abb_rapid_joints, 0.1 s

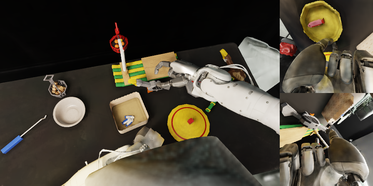R joints 69 -44 4 71 -73 -8 13, 540 -115 94, 6 75 -66, -100 9 1, 42, tips -58 -64 202, -54 -116 202, -28 -75 100, -8 -78 94, 10 -86 82. L joints 42 -31 14 111 -134 35 -29, 288 -37 18, -1 0 -100, 89 -46 -1, 1, tips -40 90 188, -40 98 188, -26 77 97, -6 80 93, 13 86 84. Camera 180 34 788, 41 -8 -91, -20 -98 0
T_ROB_R: MoveAbsJ [69.0,-44.5,3.5,70.8,-72.8,-7.9,12.7], vmax, fine, tool0;
T_ROB_R: g_MoveTo 42.0;
T_ROB_R: Set_thumb [-58.0,-64.2,201.7];
T_ROB_R: Set_index [-54.2,-115.8,201.7];
T_ROB_R: Set_middle [-28.3,-74.7,99.6];
T_ROB_R: Set_ring [-8.4,-78.0,93.7];
T_ROB_R: Set_little [9.9,-85.9,81.8];
T_ROB_L: MoveAbsJ [41.9,-31.2,13.9,111.3,-133.9,35.3,-28.8], vmax, fine, tool0;
T_ROB_L: g_MoveTo 1.3;
T_ROB_L: Set_thumb [-40.5,90.1,188.4];
T_ROB_L: Set_index [-40.5,98.3,188.1];
T_ROB_L: Set_middle [-25.9,77.2,97.3];
T_ROB_L: Set_ring [-5.6,79.5,93.1];
T_ROB_L: Set_little [13.2,86.3,83.9];

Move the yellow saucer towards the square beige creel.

T_ROB_R: g_MoveTo 44.5;
T_ROB_R: Set_thumb [-57.9,-64.6,201.6];
T_ROB_R: Set_index [-53.8,-115.0,201.5];
T_ROB_R: Set_ring [-8.4,-78.1,93.6];
T_ROB_L: MoveAbsJ [41.8,-30.9,13.9,110.5,-133.8,35.1,-28.3], vmax, fine, tool0;
T_ROB_L: g_MoveTo 0.0;
T_ROB_L: Set_thumb [-40.7,89.6,188.8];
T_ROB_L: Set_index [-40.6,98.8,188.4];
T_ROB_L: Set_little [13.2,86.3,83.8];
